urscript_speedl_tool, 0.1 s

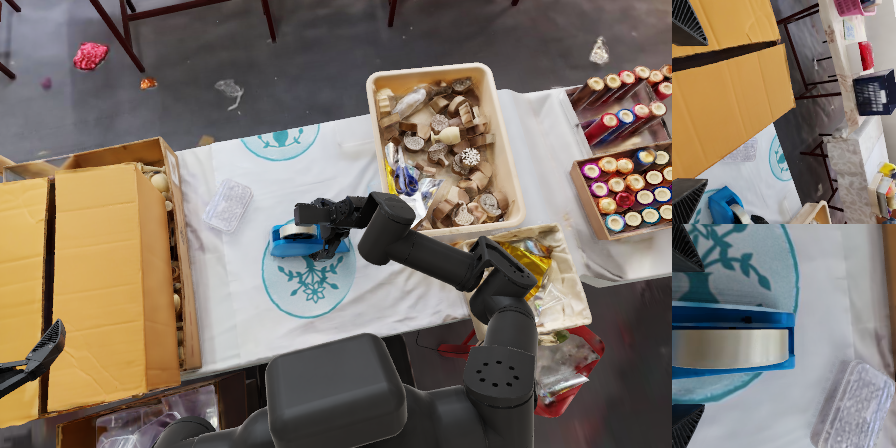R -74 1067 267, -53 85 -4, -8 0 100, 108. L -474 669 50, 16 58 80, 98 4 -22, 108. Camera 1119, 0 96 27, 100 0 0

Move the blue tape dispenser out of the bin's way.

speedl(in_tool([0.000, 0.000, 0.000, 0.00, 0.00, 0.00]), a=5) # right
rq_move(95) # right
speedl(in_tool([0.000, 0.000, 0.000, 0.00, 0.00, 0.00]), a=5) # left
rq_move(0) # left
